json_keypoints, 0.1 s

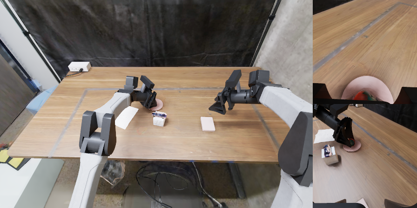R 511 -238 129, 50 72 -48, 82 -57 0, 71. L 625 57 16, 47 -72 -52, -83 -56 3, 38. Camera 37 18 637, 68 2 -73, 2 -100 -2
{"right": {"points": [451.5, -324.5, 186.6, 473.8, -212.1, 128.7, 548.5, -263.9, 128.4]}, "left": {"points": [568.7, 143.2, 78.1, 601.1, 40.9, 17.2, 649.1, 73.7, 15.3]}}

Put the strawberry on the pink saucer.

{"right": {"points": [451.4, -324.4, 186.7, 473.3, -211.7, 128.9, 549.0, -264.2, 128.6]}, "left": {"points": [570.3, 141.3, 79.4, 597.0, 34.5, 19.0, 658.2, 76.3, 17.6]}}
